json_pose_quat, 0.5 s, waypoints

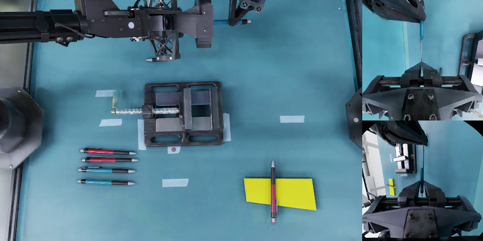R 226 -97 126, -47 33 -82, 87 -1 -50, 9. L 224 26 112, 46 -33 -82, -87 -1 -49, 0. Camera -156 1 782, 22 3 -98, -1 -100 -4
{"right": {"position": [0.226, -0.097, 0.126], "rotation": [0.295, -0.707, -0.640, 0.066], "gripper": 0.009}, "left": {"position": [0.224, 0.026, 0.112], "rotation": [0.059, -0.647, 0.702, -0.293], "gripper": 0.000}}

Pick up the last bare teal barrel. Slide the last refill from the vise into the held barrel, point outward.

{"right": {"position": [0.223, -0.095, 0.126], "rotation": [0.296, -0.704, -0.642, 0.066], "gripper": 0.000}, "left": {"position": [0.223, 0.058, 0.114], "rotation": [0.057, -0.647, 0.701, -0.296]}}
